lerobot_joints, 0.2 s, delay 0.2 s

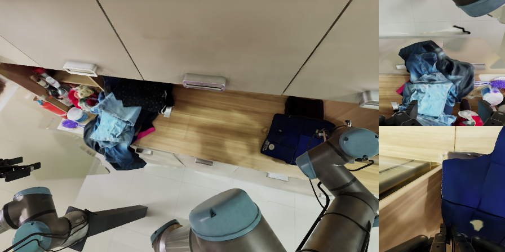R joints 43 -59 90 -157 -84 -51, 651 -780 187, 47 -36 -81, 0 91 -41, 9. L joints 49 -156 130 -90 -73 -36, 263 359 334, 50 -4 -86, 3 100 -3, 88. Camera 306 -318 876, 35 19 -92, 22 -97 -12
{"right_j1.pos": 42.6, "right_j2.pos": -59.3, "right_j3.pos": 90.2, "right_j4.pos": -156.9, "right_j5.pos": -84.1, "right_j6.pos": -51.4, "right_grip.pos": 10, "left_j1.pos": 49.0, "left_j2.pos": -156.1, "left_j3.pos": 130.4, "left_j4.pos": -89.5, "left_j5.pos": -72.8, "left_j6.pos": -35.6, "left_grip.pos": 100}

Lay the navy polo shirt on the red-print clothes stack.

{"right_j1.pos": 43.7, "right_j2.pos": -57.1, "right_j3.pos": 89.3, "right_j4.pos": -159.6, "right_j5.pos": -89.7, "right_j6.pos": -52.5, "right_grip.pos": 0, "left_j1.pos": 49.0, "left_j2.pos": -156.1, "left_j3.pos": 130.4, "left_j4.pos": -89.5, "left_j5.pos": -72.8, "left_j6.pos": -35.6, "left_grip.pos": 100}
